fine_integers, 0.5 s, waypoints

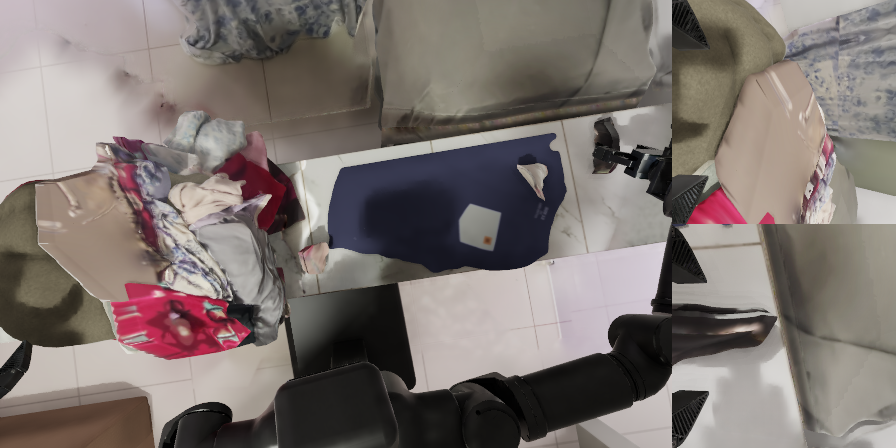R 436 -744 34, 47 -11 -88, -23 -97 0, 91. L 263 546 310, 72 -40 -57, -49 -87 -1, 103. Camera 308 -55 990, 5 1 -100, -16 -99 -2
43588,-74450,3446,29744,-3416,7556,9112,26271,54634,31022,25086,-6699,13163,10300

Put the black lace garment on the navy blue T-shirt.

43443,-74431,1412,29598,-4046,7411,5083,26271,54634,31022,25086,-6699,13163,10300
